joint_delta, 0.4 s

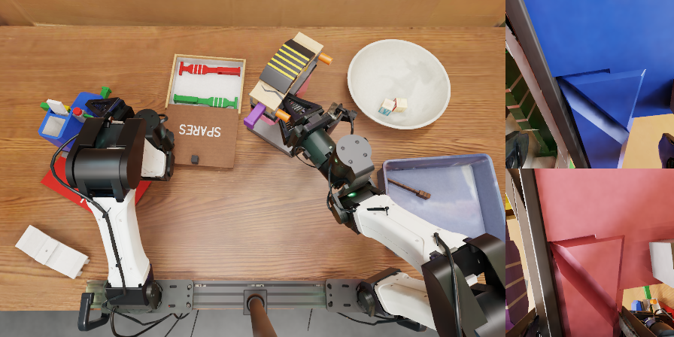R joints 24 84 28 53 -11 100, 372 -45 237, 81 58 -2, -12 13 -98, 45. L joints -1 133 47 84 -69 -82, 418 398 94, 39 92 -3, 17 -4 98, 78. Camera 55 23 816, 30 -1 -95, 0 -100 1

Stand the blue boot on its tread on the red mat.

R499502486509497506455 L466486471509458485501
